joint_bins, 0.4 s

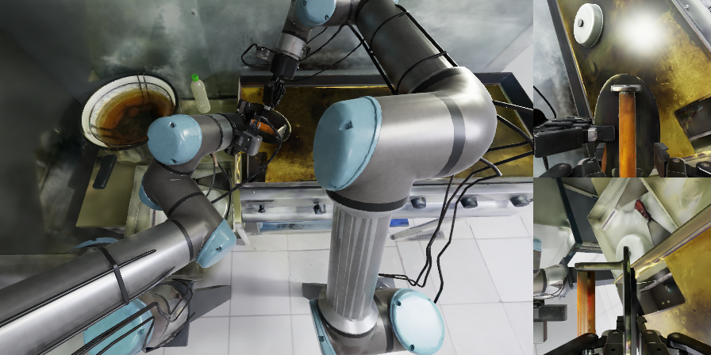R joints 95 -51 58 -58 -66 117, 553 -11 360, -61 35 -70, 61 -36 -71, 14. L joints 39 -99 134 -168 -76 -105, 474 34 405, 61 -36 -71, -62 35 -70, 52. Camera 89 2 922, 40 -1 -91, -2 -100 0

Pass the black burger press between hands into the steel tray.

128 128 128 128 128 128 0 129 144 124 118 131 129 151
